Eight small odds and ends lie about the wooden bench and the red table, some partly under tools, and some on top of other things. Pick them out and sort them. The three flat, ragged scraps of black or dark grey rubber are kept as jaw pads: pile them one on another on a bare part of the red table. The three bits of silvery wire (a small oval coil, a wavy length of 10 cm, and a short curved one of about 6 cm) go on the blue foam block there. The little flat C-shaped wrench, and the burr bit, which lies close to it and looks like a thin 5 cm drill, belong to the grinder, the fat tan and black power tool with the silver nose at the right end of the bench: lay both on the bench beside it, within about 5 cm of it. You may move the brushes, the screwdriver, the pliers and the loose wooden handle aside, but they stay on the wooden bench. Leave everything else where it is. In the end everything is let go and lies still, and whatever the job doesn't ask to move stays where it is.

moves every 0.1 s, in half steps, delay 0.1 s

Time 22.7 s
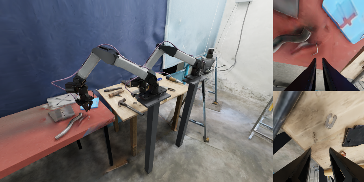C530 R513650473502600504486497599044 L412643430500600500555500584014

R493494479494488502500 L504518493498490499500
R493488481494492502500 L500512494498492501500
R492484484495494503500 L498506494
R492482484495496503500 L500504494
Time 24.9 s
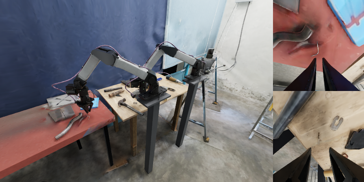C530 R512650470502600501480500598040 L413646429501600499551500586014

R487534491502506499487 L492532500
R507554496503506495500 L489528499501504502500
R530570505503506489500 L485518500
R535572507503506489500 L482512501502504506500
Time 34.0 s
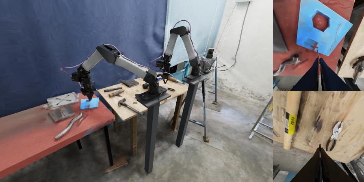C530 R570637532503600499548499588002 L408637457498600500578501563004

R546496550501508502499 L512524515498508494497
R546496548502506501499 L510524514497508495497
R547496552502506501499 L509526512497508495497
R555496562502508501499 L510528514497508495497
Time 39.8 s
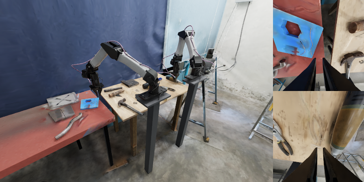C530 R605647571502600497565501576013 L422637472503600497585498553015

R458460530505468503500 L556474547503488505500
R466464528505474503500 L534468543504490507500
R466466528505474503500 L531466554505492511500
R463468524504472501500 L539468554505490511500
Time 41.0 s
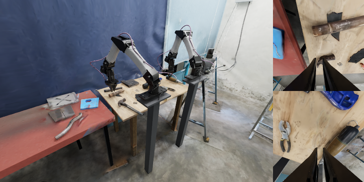C530 R592641578501600501531499595013 L449637492503600497583500556015

R458494513498468499500 L557476553505488505500
R467496509498474499500 L544474542503490505500
R469496506498474499500 L545474546505490505500
R470498506496472499500 L548474548505488505500
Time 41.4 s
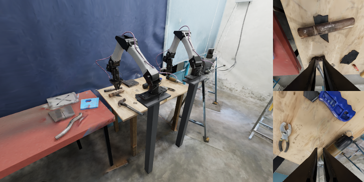C530 R588641580500600501519499598013 L457637498502600496582500557015

R463498510498466499500 L557474551505488505500
R467496507498474499500 L544476540505488503500
R466494505498472499500 L549476545505490503500
R467496507498472499500 L551476547505488503500
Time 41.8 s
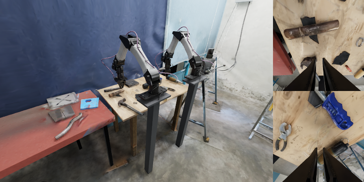C530 R584641582500600501505499600013 L466637506502600497582501558015

R461498510498468499500 L559476553505488503500
R469496506498474499500 L544476542505490503500
R468496504498472499500 L547476546505490503500
R468496504496470499500 L548476549505488503500
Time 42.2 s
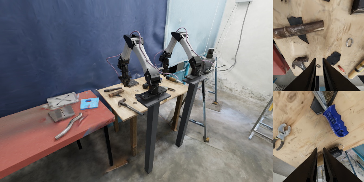C530 R579641584500600502493499600013 L476637512502600497581501558015

R461498508496466499500 L556478558505488503500
R468496504498474499500 L545480546503490503500
R467496500498472499500 L552492540501490502500
R465496501495470497500 L555504535498488501500
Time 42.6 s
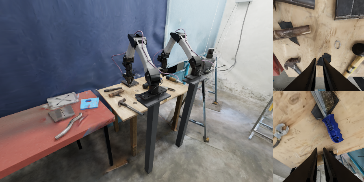C530 R575641586500600502481498598013 L483635520500600500581500559015

R459496509496468499500 L562514540496486499500
R466496505498474499500 L548518525496488499500
R467496500498470499500 L551532520493490498500
R467498498495468497500 L543538514493490498500
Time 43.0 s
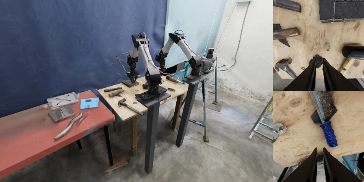C530 R571641589500600502468498595013 L492635529499600502580500561015

R462500506495468497500 L538542519496488499500
R458500507498466499500 L532542512496490499500
R464502503496468499500 L525540510496492501500
R468502498495470497500 L517534510498492501500
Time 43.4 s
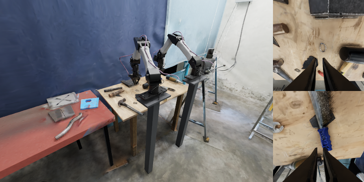C530 R566642591499600502454498589013 L498641531500600499578501562015

R470502497495472497500 L508530508500492500500
R478500493495480497500 L505522505500492500500
R481502492495482497500 L503520503501494502500
R485506491495484497500 L505520503
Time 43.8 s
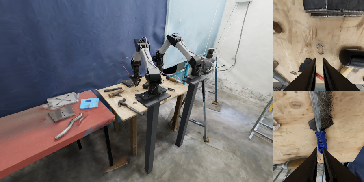C530 R563642592500600502444498583013 L500645532500600499577501563015

R484508494498482499500 L505522503
R482510494498482499500 L504526501
R480508495498480499500 L504526501
R481504499498486499500 L502520499
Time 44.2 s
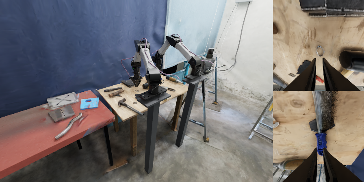C530 R562644592500600500439500579013 L500647533500600499577500564015

R484500496498490499500 L502512499
R490498492498494499500 L502506501
R492496492 L502506499
R492496492 L502506499
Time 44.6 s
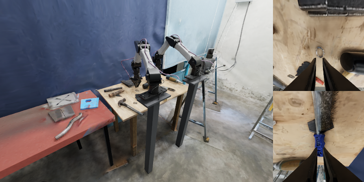C530 R561645593500600501435499576013 L500649533500600499577500564015

R492498492 L502506499
R492498492 L501506498
R493498496 L501504498
hold
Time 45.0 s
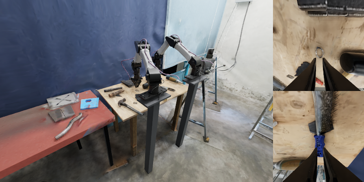C530 R560645592500600500434500575013 L501650533500600499576500565015

hold
hold
hold
R501520502500502500540 L505516497500498500530
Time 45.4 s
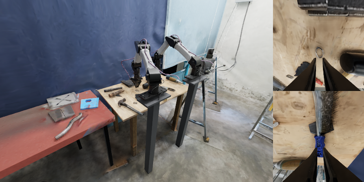C530 R560645591501600500434501575014 L501650533500600499576500565015

R499536502500502500540 L511530493500496500530
R499542502500502500521 L512534491498496499516
R499540502 L510536489498496499500
R496528507505504503500 L506530490
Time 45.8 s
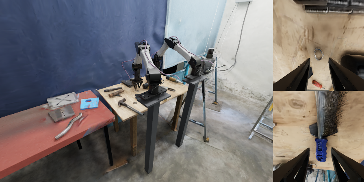C530 R560649591502600498434503575053 L502653533500600500575500566045

R491520513505504505500 L501524496500496500500
R491516515505504505500 L500520500
R493518512505504505500 L500518500
R494518510505504503500 L501516502
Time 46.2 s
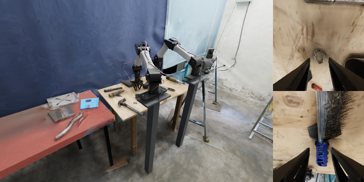C530 R560654590502600498434503575053 L503658532500600498574501567045

R494518510505504503500 L499514504
R494518508 L498512507
R494510510 L499510504
R494504510 L501508502
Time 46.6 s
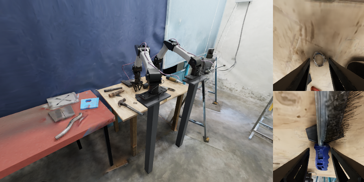C530 R560657590502600498434503575053 L502659532500600498574501568045

R494500510 L499508498
R494498510 L499508498
R494498510 L499508498
R494498510 L499508498
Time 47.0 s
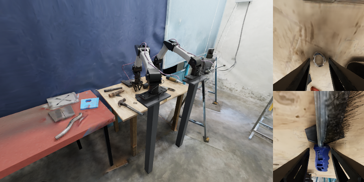C530 R560657591502600498434502575053 L502659532500600499574501568045

R496498507 L499508498
R497498505 L499508498
R499498504 L501508498
L501508496
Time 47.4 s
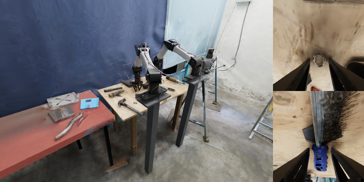C530 R560657591501600500435501576053 L502659532500600499574501568045

L501508496
L501508496
L501508496
R500498500500500500460 L501508496500500500460
R500498500500500500460 L501508496500500500460
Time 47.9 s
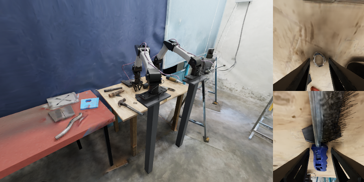C530 R560657591500600500435500576053 L502659532500600499574501568045

R500500500500500500464 L500504492498498501472
R500500500500500500463 L502502491498500501472
R500500500500500500463 L501502489498500501472
R500478500 L501482489
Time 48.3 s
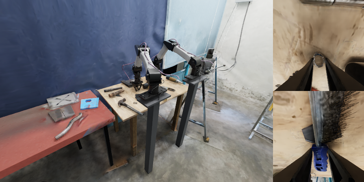C530 R560657591501600500435500576038 L502659533500600500574500568028

R500458500 L501462489
R500444500 L501448489
R500430500 L500434492
R496436507 L498436499
R494450508 L496436509
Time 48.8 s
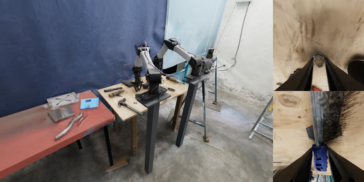C530 R560654591501600499435502576038 L503659530501600498574501568028

R497466505 L494438518
R500474500 L494442518
R501474502 L494442518
R499474502 L494442518
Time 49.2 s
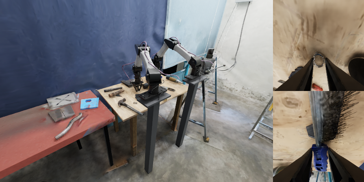C530 R560652591501600499435501576038 L503658529501600496574502568028

R499476502 L495446520
R497480505 L494460516
R499490502 L496480507
hold
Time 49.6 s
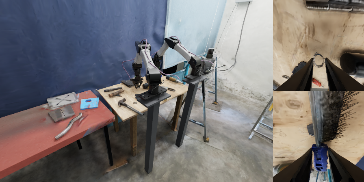C530 R559648592500600500435500576038 L503651532500600500574500568028

R501504498 L500506494
R501504498 L499506496
L499506498
L499504498
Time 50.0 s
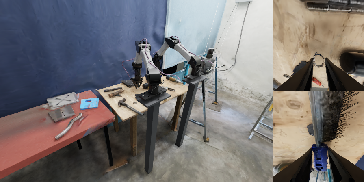C530 R559648592501600500436500576038 L503651532500600499574501568028

L500504500
L500504500
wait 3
R499500502500504500490 L490476492498502501490
R500498506500508500490 L478450487499504502490
R498496509500510500490 L473428482499506502490
R497496511500512500490 L450424476501508504490
R494496516500514500490 L431432473503510505490
R494498518500514500490 L421448459501512504490
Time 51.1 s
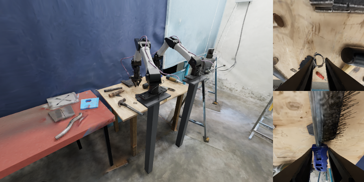C530 R559647592501600500439501579038 L499643529499600498575502566028

R497504511500512500490 L443470465501510502490
R500512506498512499490 L443480465501512502490
R502516501495512497490 L442482468503514503490
R502516506496514499490 L429482465503516505490
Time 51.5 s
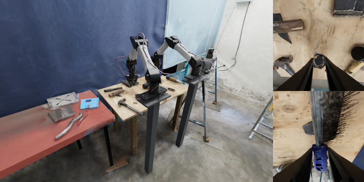C530 R558645594500600501443499582038 L489640522498600497576503565028

R503520503498510499490 L437480481505512505490
R505522503495512497490 L431480483508512506490
R505524503495512497490 L431480481508514506490
R504524507495514497490 L424480470508514506490
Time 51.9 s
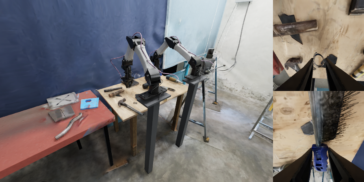C530 R557644595500600502447498585038 L480640515498600495578505562028

R507522504496512499490 L435480480508512506490
R507522504496512499490 L432482478508512506490
R507524504495514497490 L430482479508514506490
R506524509496514499490 L423482473508516506490
